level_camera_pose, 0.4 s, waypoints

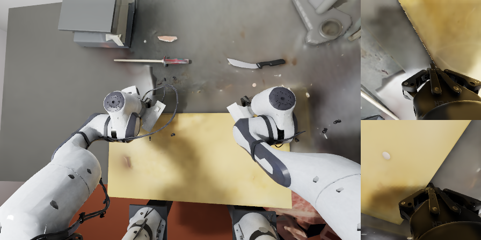R 230 807 98, 0 100 3, -51 -3 86, 0. L -264 809 100, -1 100 3, -50 2 -86, 0. Camera 833, -11 99 6, 99 11 0
R558702274500600503449497586000 L434702275499600503450502414000

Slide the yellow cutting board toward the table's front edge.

R556702272500600502449498586000 L434703270500600501450501414000
